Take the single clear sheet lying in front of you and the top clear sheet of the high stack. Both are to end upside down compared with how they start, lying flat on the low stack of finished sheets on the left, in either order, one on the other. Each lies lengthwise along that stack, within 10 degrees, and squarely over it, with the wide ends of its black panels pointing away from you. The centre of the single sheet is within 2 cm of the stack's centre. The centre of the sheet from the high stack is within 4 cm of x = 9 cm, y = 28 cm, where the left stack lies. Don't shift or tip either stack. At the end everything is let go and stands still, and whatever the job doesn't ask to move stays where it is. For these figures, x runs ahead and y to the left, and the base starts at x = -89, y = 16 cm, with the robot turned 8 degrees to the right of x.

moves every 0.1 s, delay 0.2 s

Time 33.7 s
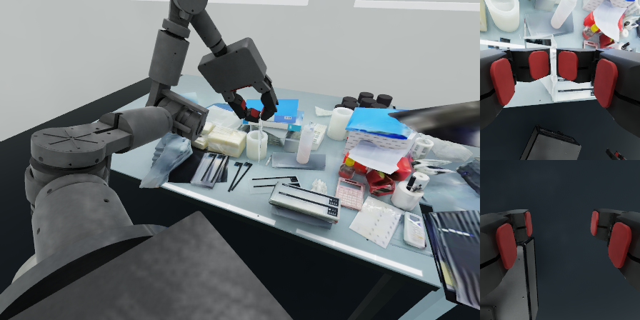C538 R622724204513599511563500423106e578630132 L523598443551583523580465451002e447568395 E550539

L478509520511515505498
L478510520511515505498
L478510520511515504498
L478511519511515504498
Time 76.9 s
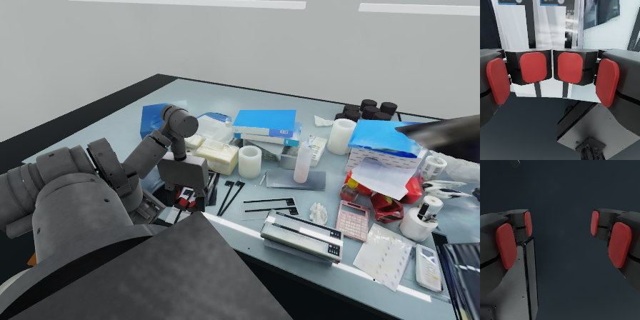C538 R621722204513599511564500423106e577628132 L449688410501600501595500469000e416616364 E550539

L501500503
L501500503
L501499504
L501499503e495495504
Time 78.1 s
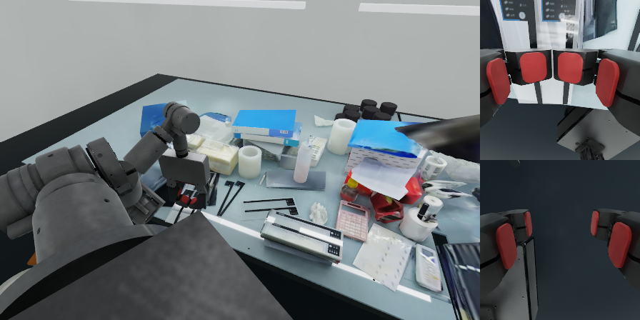C538 R621722204513599511564500423106e577628132 L450689414501600501595500470000e415613367 E550539

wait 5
L500501500
hold
hold
L500501500
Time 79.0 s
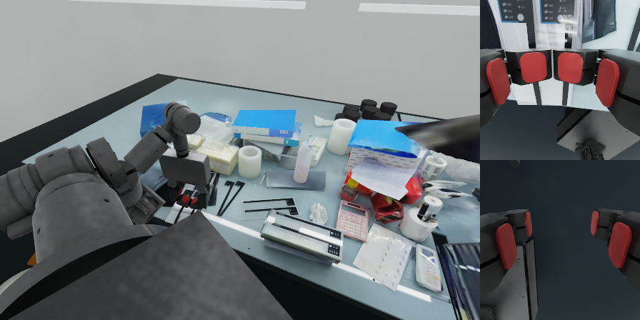C538 R621722204513599511564500423106e577628132 L450689414501600501595499469000e415613367 E550539

hold
L500501500
L500501500
L499501500
L500501500
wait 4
L500501500
hold
L500501500
hold
hold
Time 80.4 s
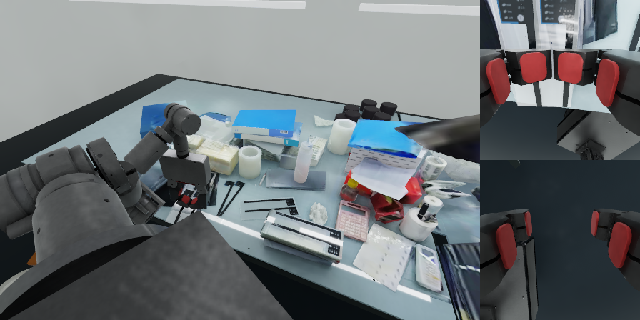C538 R621722204513599511564500423106e577628132 L450690415501600501595499470000e415614367 E550539

hold
L500499500
L500498499
L500497499
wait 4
L500500502
L501500503500499500500
L501500503500498500500
L501500504
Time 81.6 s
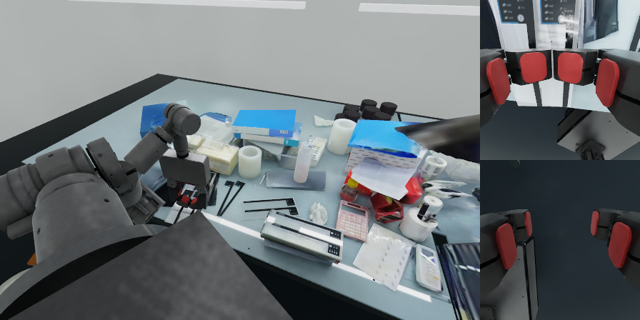C538 R621722204513599511564500423106e577628132 L450689414501600501595500470000e415613367 E550539

L500500500
L500500500
hold
hold
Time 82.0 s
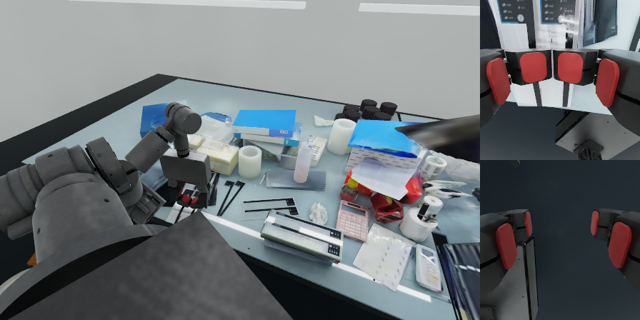C538 R621722204513599511564500423106e577628132 L450689415501600501596499471000e416613367 E550539

hold
L500500502
L501500503500499500500
L500500500
L500500500
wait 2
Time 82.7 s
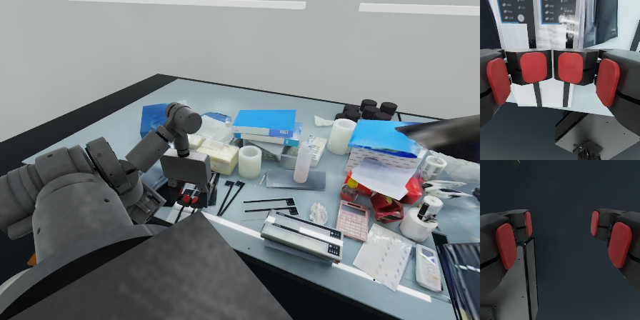C538 R621722204513599511564500423106e577628132 L450690416501600501596500472000e416613368 E550539

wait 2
L500498500
L500498502
L501500503
L501500502
L500499502
L500499503
L501500503
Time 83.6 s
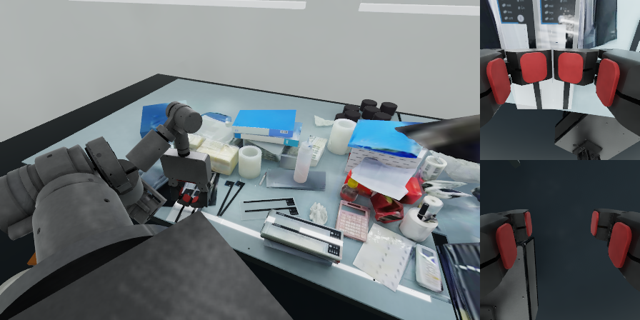C538 R621722204513599511564500423106e577628132 L450689416501600501596499472000e416613368 E550539

L501500502
L501500502
L501500503
L501500504
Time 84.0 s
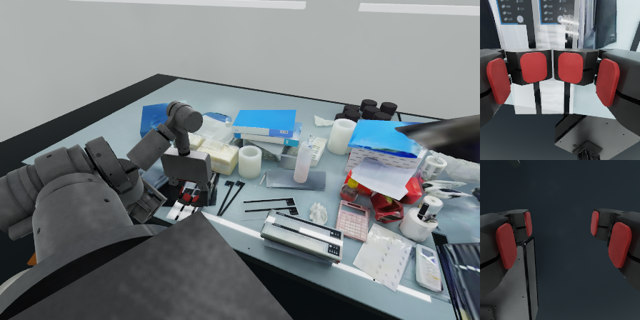C538 R621722204513599511564500423106e577628132 L451689417501600501596499472000e416612369 E550539

L501499503
L501499503
L501500503
hold
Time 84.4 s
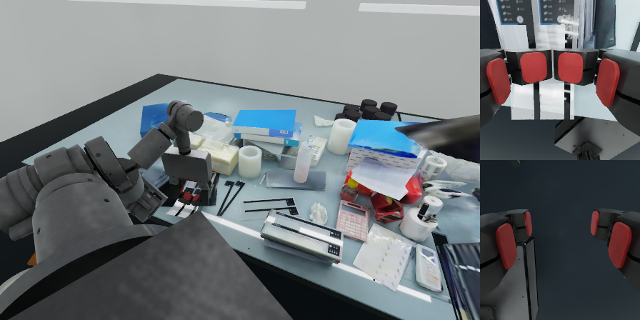C538 R621722204513599511564500423106e577628132 L451689419501600501596499472000e417612369 E550539

hold
hold
hold
hold
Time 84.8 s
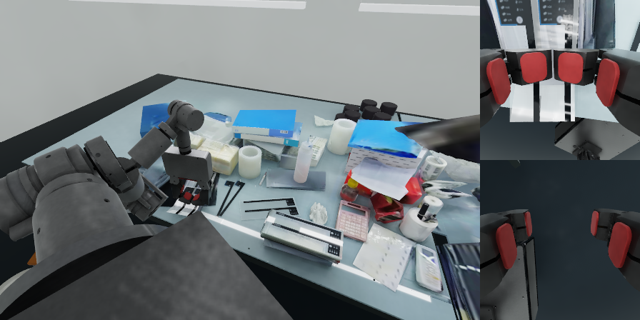C538 R621722204513599511564500423106e577628132 L451690419501600501596499472000e417611370 E550539

L500499502
L500499503
L501500503500499501500
L501500503
L501499504
L501499504
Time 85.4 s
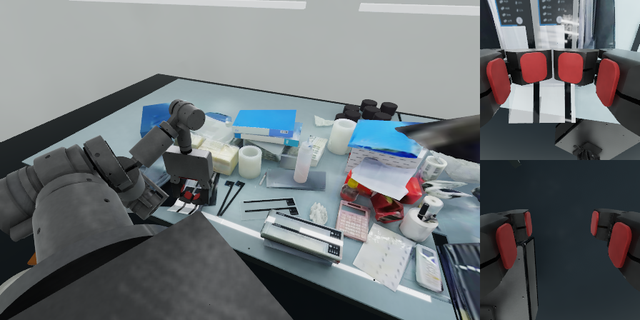C538 R621722204513599511564500423106e577628132 L451689421500600500596500472000e418610371 E550539

L501500503
L501500503
L500499503
L501499503
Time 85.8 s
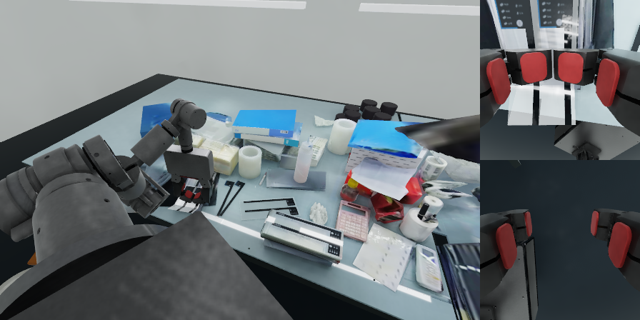C538 R621722204513599511564500423106e577628132 L452689422500600500596500473000e418610372 E550539

L501500503
L501500504
L500500504
L501499503
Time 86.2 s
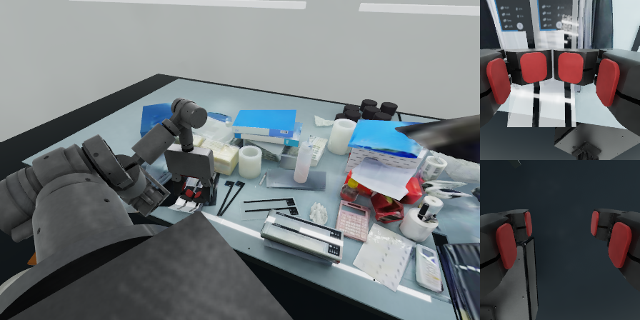C538 R621722204513599511564500423106e577628132 L452689423500600500596500473000e419609373 E550539

L501499503
L501499503
L501500503
L501500503
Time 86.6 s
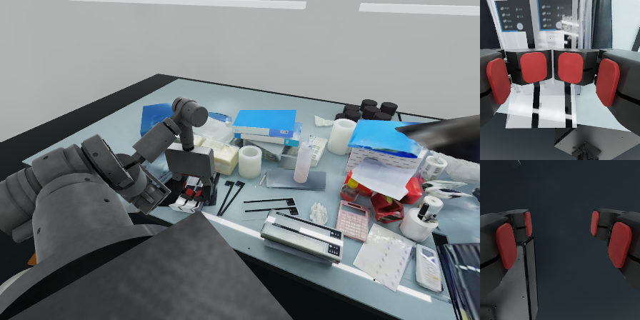C538 R621722204513599511564500423106e577628132 L452689425500600501596500473000e419608374 E550539

L500500504
L501499504
L501499503
L501499503
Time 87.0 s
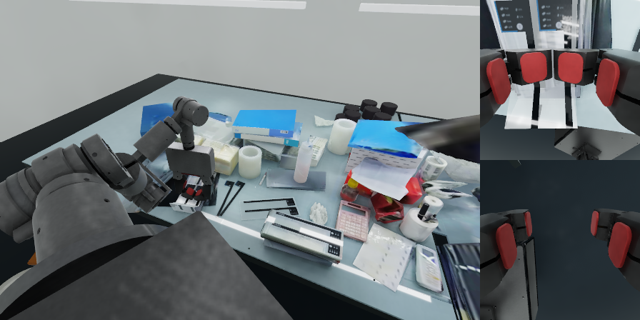C538 R621722204513599511564500423106e577628132 L453689426500600501596500473000e419607374 E550539

L500500503
L500500503
L501499504
L501499504
